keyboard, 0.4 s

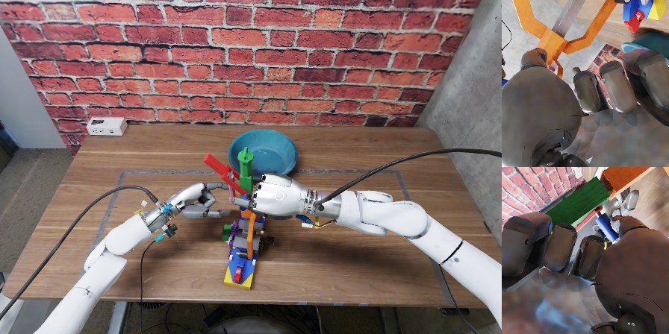R -17 620 424, -61 68 40, 69 71 -14, 13, tips -16 -145 243, -15 -166 244, -3 -137 150, 18 -140 143, 34 -151 127. L -60 706 481, 95 25 -18, 18 1 98, 45, tips -49 139 239, -48 192 239, -19 146 142, 0 150 131, 19 159 122. Camera 890, 0 75 66, 100 0 0

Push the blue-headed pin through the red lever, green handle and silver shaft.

R> x13 L> d25 s6 z3
